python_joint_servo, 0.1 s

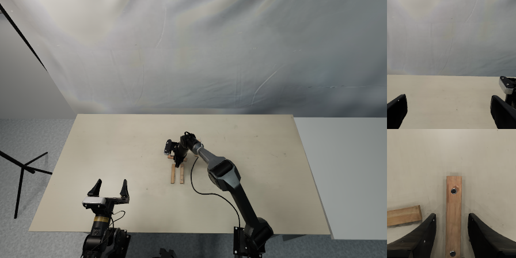R joints 35 141 -112 16 54 -52, 406 50 13, 5 31 -95, 98 -20 -1, 41. L joints -3 0 0 3 5 -4, 186 290 236, 100 -3 -2, -3 -100 1, 100. Camera -99 -50 1043, 56 1 -83, 0 -100 -1
right.servo_j([0.617, 2.458, -1.960, 0.272, 0.941, -0.911])
right.gripper.move(0.041)
left.servo_j([-0.051, 0.000, 0.005, 0.051, 0.085, -0.070])
left.gripper.move(0.100)

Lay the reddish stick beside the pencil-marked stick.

right.servo_j([0.616, 2.458, -1.960, 0.274, 0.941, -0.914])
right.gripper.move(0.038)
